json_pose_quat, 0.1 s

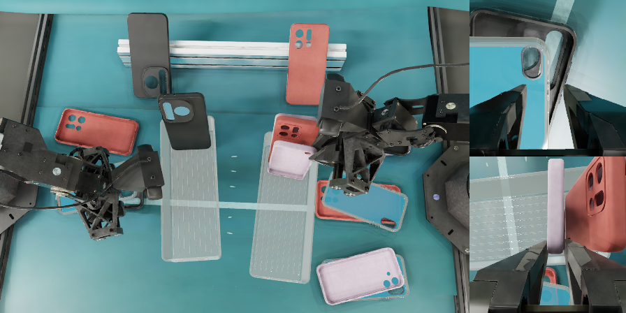R 44 -145 136, 0 57 -82, 98 -15 -11, 12. L -28 214 30, 1 -2 -100, -96 -28 0, 29. Camera -158 -31 790, 28 3 -96, 4 -100 -2
{"right": {"position": [0.044, -0.145, 0.136], "rotation": [0.232, -0.735, -0.607, -0.192], "gripper": 0.012}, "left": {"position": [-0.028, 0.214, 0.030], "rotation": [0.004, 0.801, -0.599, 0.009], "gripper": 0.029}}

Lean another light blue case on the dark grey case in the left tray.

{"right": {"position": [0.046, -0.146, 0.135], "gripper": 0.027}, "left": {"position": [-0.030, 0.216, 0.026], "rotation": [-0.001, 0.804, -0.595, 0.001], "gripper": 0.000}}
